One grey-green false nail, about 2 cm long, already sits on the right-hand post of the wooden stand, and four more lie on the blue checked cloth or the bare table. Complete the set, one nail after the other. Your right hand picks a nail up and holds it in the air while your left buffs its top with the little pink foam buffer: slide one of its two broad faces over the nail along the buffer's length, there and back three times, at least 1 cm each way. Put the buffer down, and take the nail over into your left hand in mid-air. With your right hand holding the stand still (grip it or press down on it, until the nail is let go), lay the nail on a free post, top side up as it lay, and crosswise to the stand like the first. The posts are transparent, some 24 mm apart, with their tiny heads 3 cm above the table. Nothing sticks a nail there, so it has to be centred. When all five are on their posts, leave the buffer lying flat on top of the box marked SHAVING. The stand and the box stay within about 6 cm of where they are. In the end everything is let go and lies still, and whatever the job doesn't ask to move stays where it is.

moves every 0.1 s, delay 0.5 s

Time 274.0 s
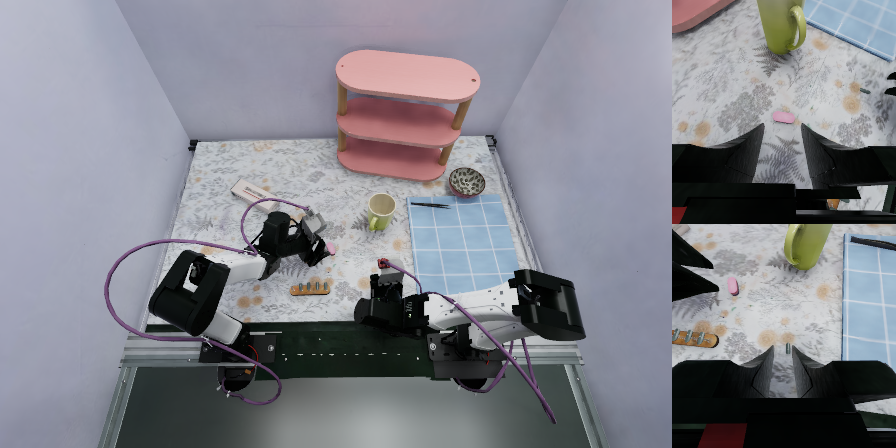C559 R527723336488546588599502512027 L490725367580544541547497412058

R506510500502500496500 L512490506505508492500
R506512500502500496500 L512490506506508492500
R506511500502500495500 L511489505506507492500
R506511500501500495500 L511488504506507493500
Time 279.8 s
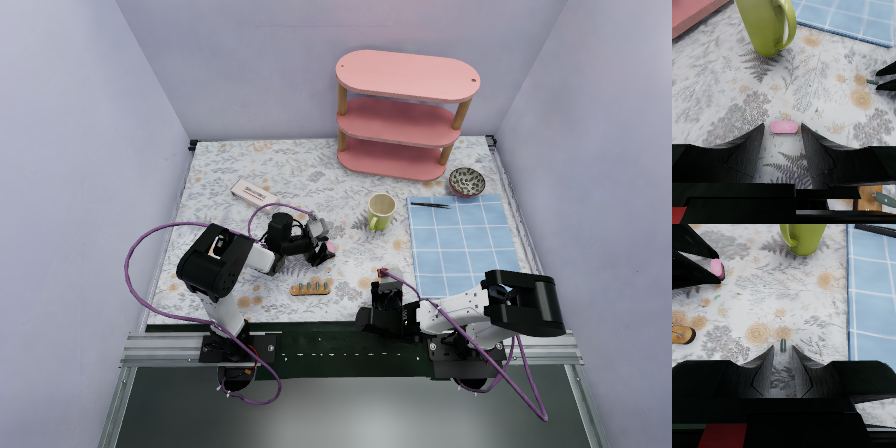C559 R529733336490544589599498512027 L495732369588536532535499406058

R500502499
R500502499
R500502499
R500502499
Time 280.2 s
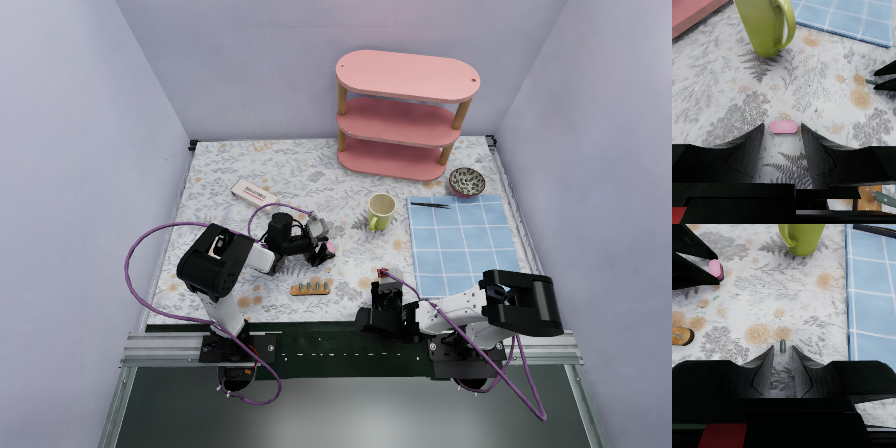C559 R529733336490543590599498512027 L495732369588536532535499406058

R500500500500500500500
hold
hold
hold
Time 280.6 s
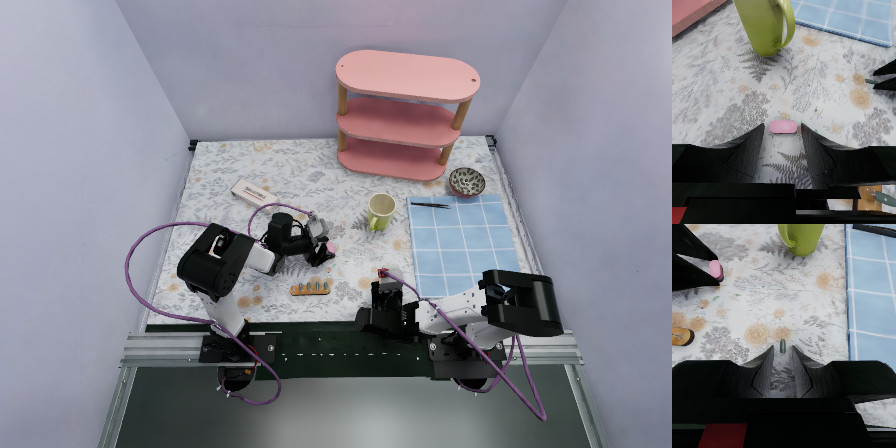C559 R529733336490543590599499512027 L495732368588536532534499406058

R500500500500500500480 L501500500500500500470
R500500500500500500480 L501500501500500500470
R500500500500500500486 L501500501500500500477
L501500501500500500493
L501500500500500500493
L501500500500500500493
R500493504504501500506
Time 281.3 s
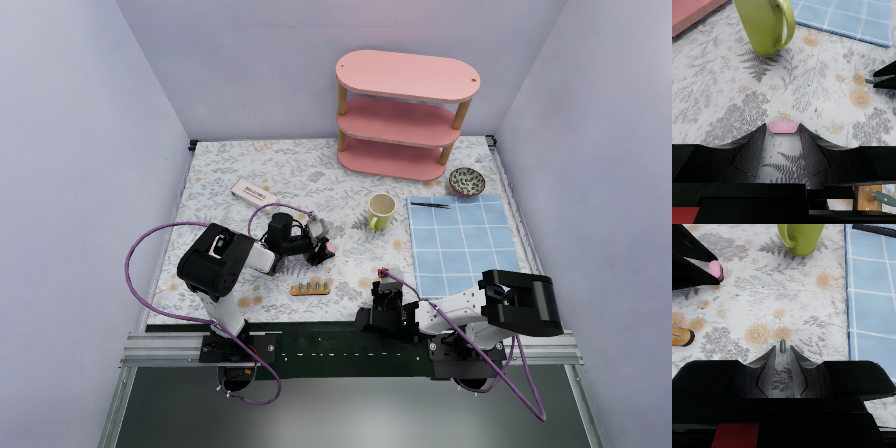C559 R529733336490543590599499511014 L495732368588536532534499406044

R499487508508502501500
R499480511512503501500 L501497500
R498473513514504502500 L501494500
R498469511512503502500 L501489500
R498466508509502502500 L501485500
R495461507506498502500 L501478500
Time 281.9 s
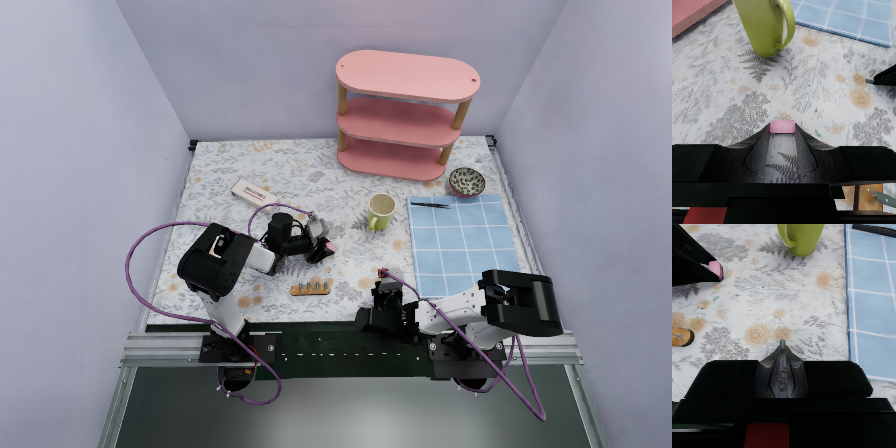C559 R529733336491542590599499511007 L495733369588536532534499406036

R494456507504494502500 L502472501
R493457510502488501500 L502465503501503499490
R492461511500482500500 L502462502501505499490
R490468513499476498500 L502462501500507499490
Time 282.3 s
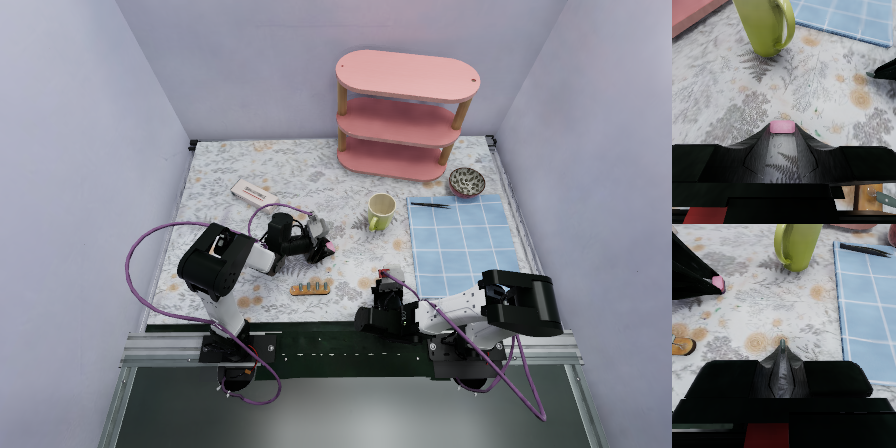C559 R530729338493535593600497509007 L495732368588536531534499406036

R488476511498471496500 L501463498500509500490
R483479511499468496500 L501464496499510500490
R479479510499466497500 L501465494499511500490
R477480509499464498500 L501465493499511500490
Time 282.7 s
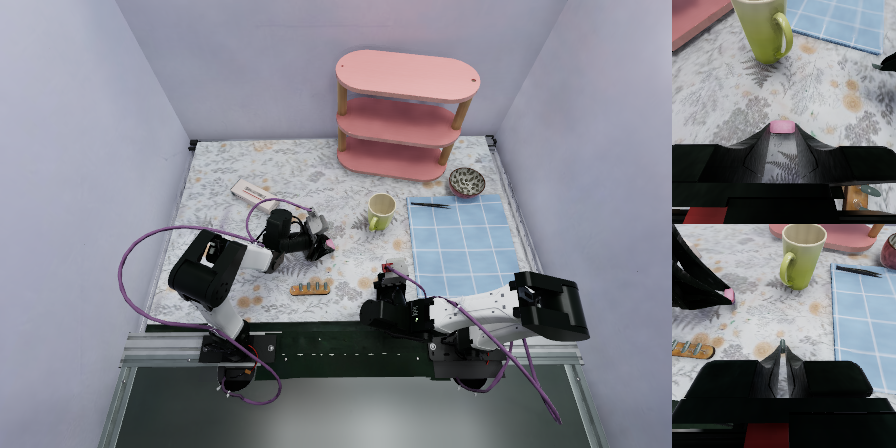C559 R529718340487532594599501514007 L495726369588535531534499406036

R475479508499463499500 L501465492499512500490
R472476507500462500500 L501465491499512500490
R469470507501462502500 L501464491499512499490
R467464507502461504500 L501464490499512499490
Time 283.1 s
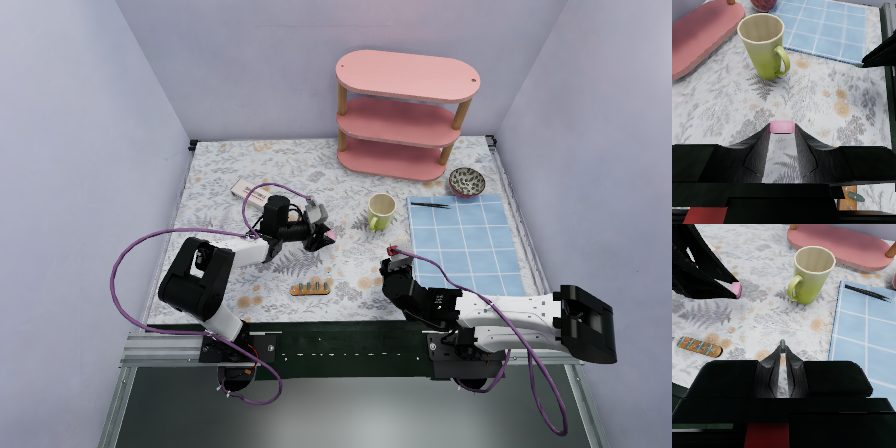C559 R529711345471535589595500531007 L496716370591534525527499404036

R468465508503461503500 L501463489499512499490
R471468507503461503500 L502464489499511499490
R471469506503461503500 L502466488499510499490
R472468506504461503500 L502471488498509500490
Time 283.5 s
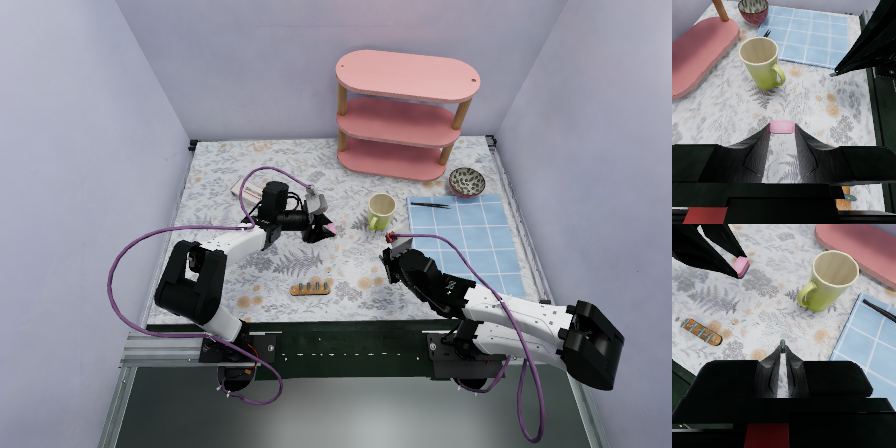C559 R528711350453543577585499553007 L496707371593533517518499402036

R473467507504462503500 L501475488497508500490
R474467507505462504500 L502478489497507500490
R476468508505462504500 L504483489497506500490
R477470508505463504500 L506492490496504500490
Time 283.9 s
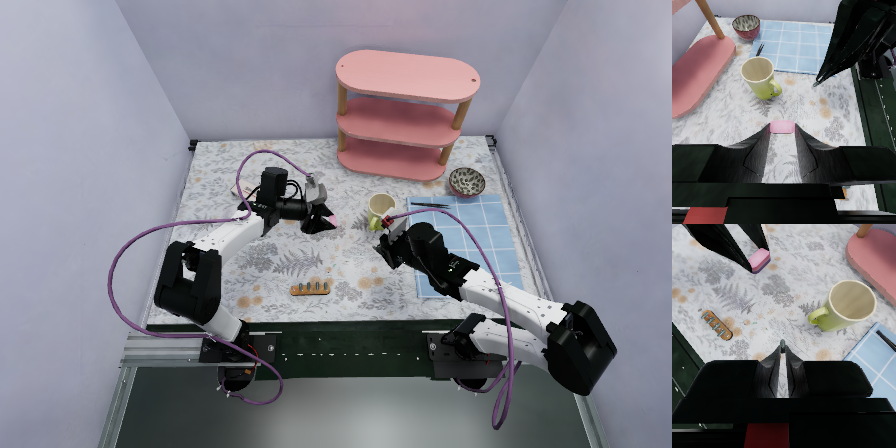C559 R524707355435546560569502573007 L497698372594532509509500400036

R478472509504463503500 L508498491496503500490
R478476507504466504500 L508502491496503500490
R480480505504470504500 L508503492497502500490
R484484501503474504500 L507503493497502500490
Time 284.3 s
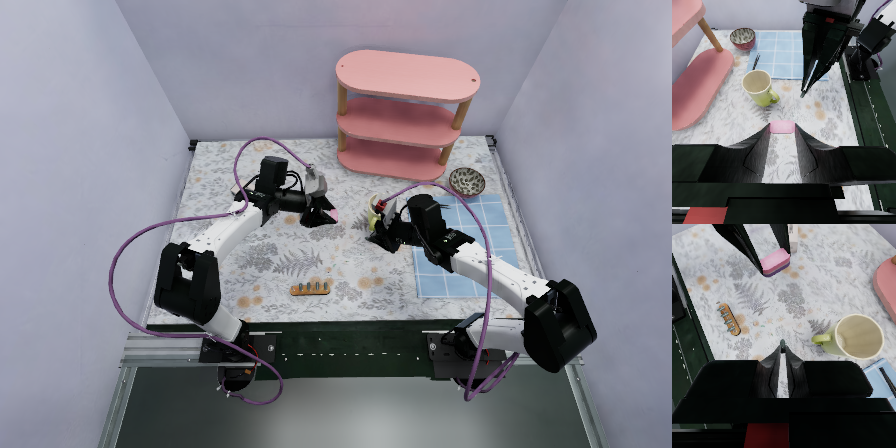C559 R519702361421548539546504589007 L498690371595531504503502400036

R489485496503481505500 L506502494497502500490
R491487496503486506500 L505504493497501501490
R492489495503490506500 L505505493497501501490
R490490498503492507500 L505505493497501500490
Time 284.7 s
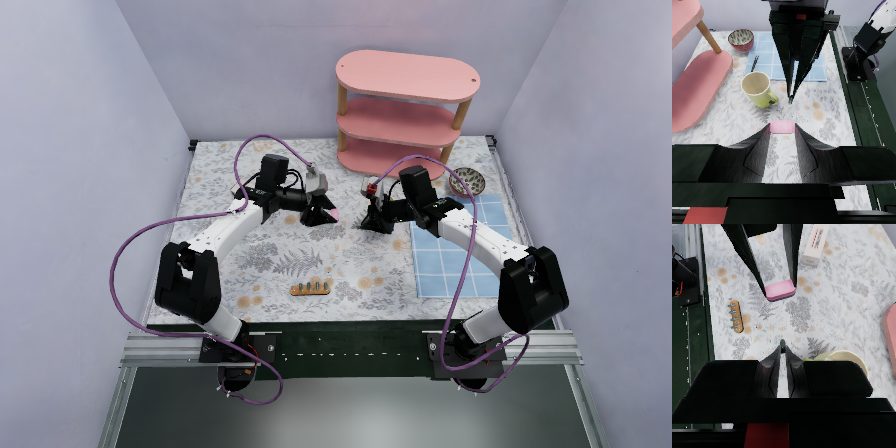C559 R513698367414549516521504598007 L499689371595531502502501400036

R489490500503494507500 L504505493497501501490
R489490501503494507500 L504507493496501501490
R488489500504494507500 L504507493496501501490
R488489500504494507500 L504507493496501501490
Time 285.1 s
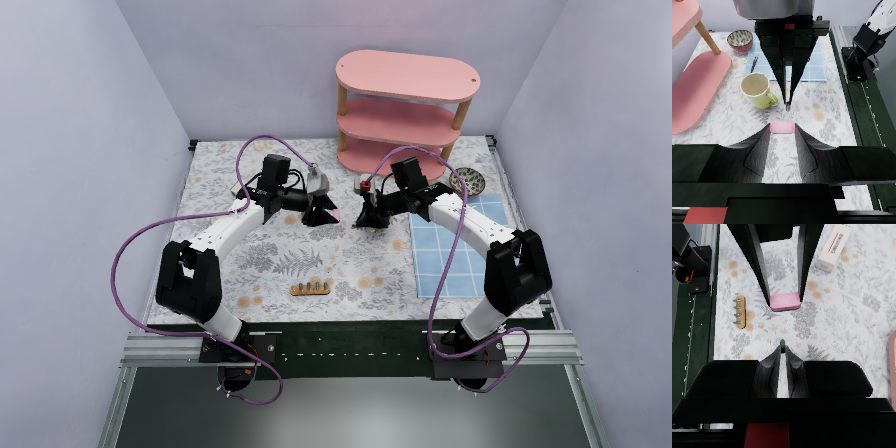C559 R510699368414550504507504600007 L500689371595531502501501400036

R489488499504495507500 L504506493496501501490
R490486499504495507500 L503505493496501501490
R491486499504495507500 L503505493496500501490
R491487498503495507500 L503505493496501501490
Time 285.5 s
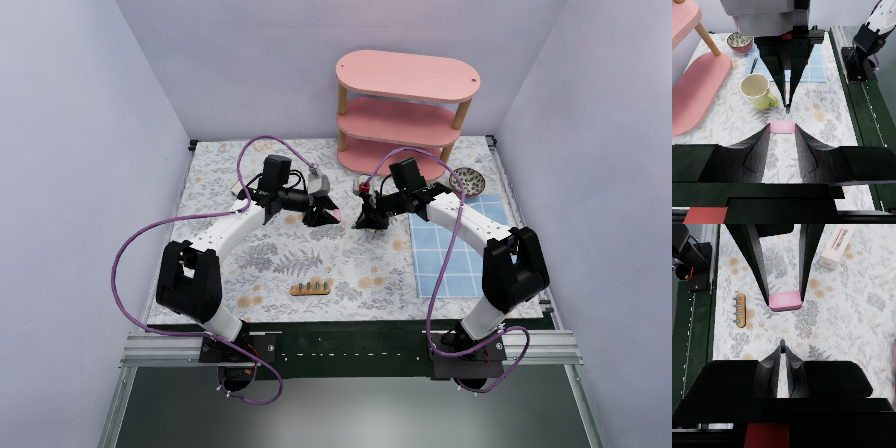C559 R510701368414551503506505600007 L500690371595531501501502400036

R491487498503495507500 L503505493496501501490
R491487498503495507500 L503504493496501501490
R492488498503495507500 L503504492496501501490
R492488497503495507500 L503504492497501501490
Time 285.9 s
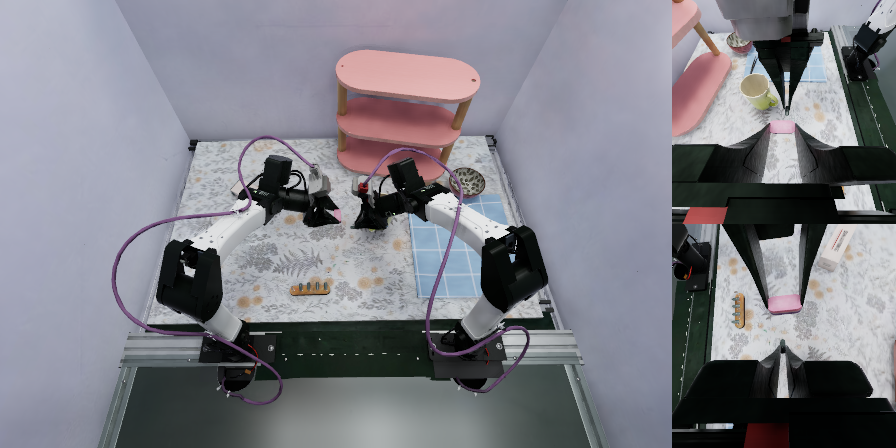C559 R510701368414551502506505600007 L500690371595531501501502400036

R493489497502495506500 L503504492497501501490
R494490496502496505500 L503504492497501501490
R494491496501496505500 L503504493497501501490
R494491496501496505500 L502504492496500501490
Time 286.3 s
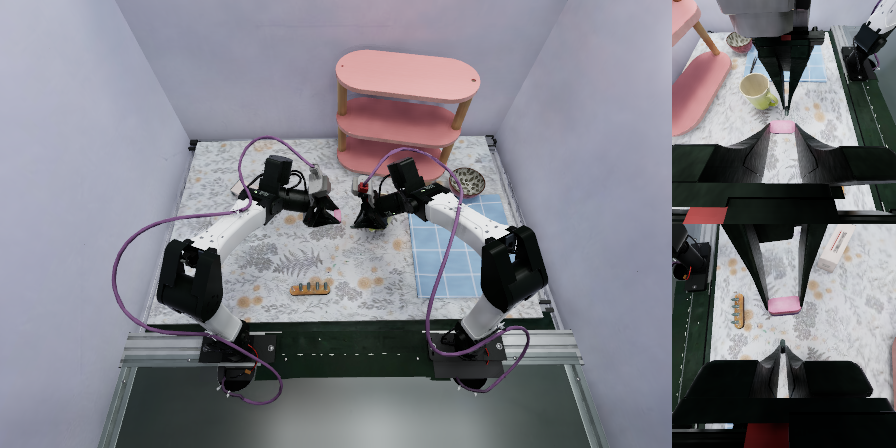C559 R509701369413550503506504600007 L500690371595531501501502400036

R494491496501496505500 L502503493497500501490
R495491496501496505500 L501502494497500501490
R495491495501496505500 L501501496
R495492496501496504500 L501500496
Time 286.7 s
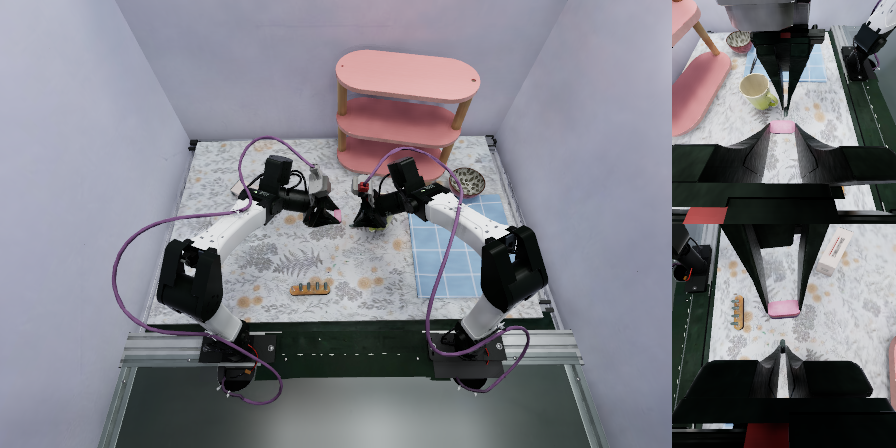C559 R509700369413549503505503600007 L501691371595531501501501400036

R496493496501497503500 L501500496
R497494497501497503500 L501500496
R497494497501497503500 L501500496
R497494497501497503500 L501500496
